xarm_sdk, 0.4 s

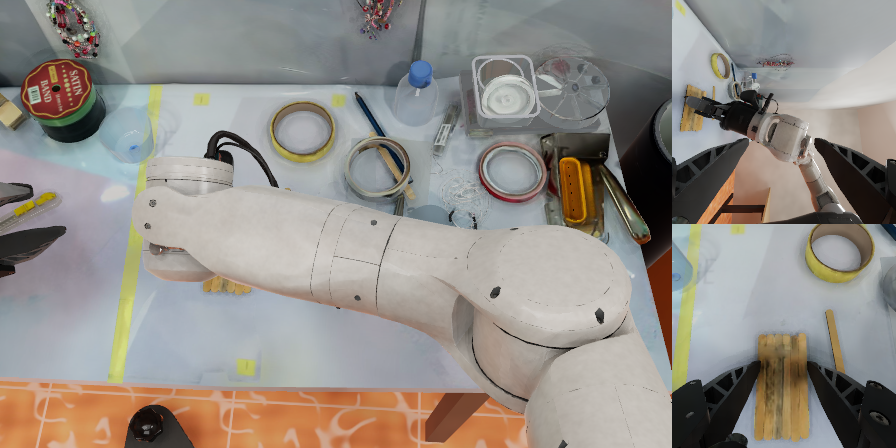R 440 104 12, 35 1 -94, 0 -100 -1, 57. L 358 245 231, 34 -94 2, -1 2 100, 82. Camera 101 -43 814, 42 2 -91, 6 -100 0
right.set_servo_cartesian([439.8, 103.7, 11.9, -179.5, -20.6, -0.1])
right.set_gripper_position(588)
left.set_servo_cartesian([357.7, 245.2, 230.6, 88.7, -0.2, 19.8])
left.set_gripper_position(842)

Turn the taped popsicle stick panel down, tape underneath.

right.set_servo_cartesian([439.5, 103.8, 11.9, -179.6, -20.5, -0.2])
right.set_gripper_position(540)
left.set_servo_cartesian([357.8, 245.0, 230.5, 88.7, -0.1, 19.8])
left.set_gripper_position(846)
